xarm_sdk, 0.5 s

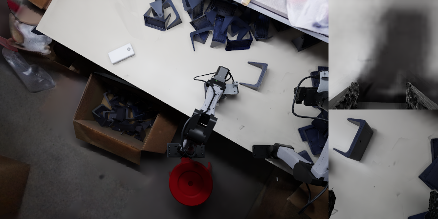R 281 -267 1049, 47 3 -88, 1 -100 -2, 94. L 328 31 759, 2 -30 -95, -100 -6 -1, 48. Camera 137 215 1939, 8 11 -99, 0 -99 -11
right.set_servo_cartesian([281.1, -266.5, 1049.4, -178.6, -28.0, 0.1])
right.set_gripper_position(850)
left.set_servo_cartesian([328.2, 31.1, 759.3, -179.6, -17.7, -86.8])
left.set_gripper_position(436)

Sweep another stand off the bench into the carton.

right.set_servo_cartesian([281.0, -266.4, 1049.5, -178.5, -28.0, 0.1])
left.set_servo_cartesian([356.7, 128.8, 756.7, -180.1, -14.5, -79.7])
left.set_gripper_position(435)
